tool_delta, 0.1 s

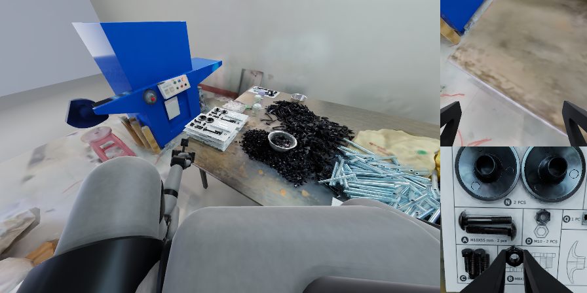R 607 622 100, 18 95 25, 80 1 -59, 15. L -237 623 527, -15 65 75, 97 23 0, 89. Base. Camera 693, 0 72 70, 100 0 0

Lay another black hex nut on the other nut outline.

R494524504499500500485 L500500500 B500500500
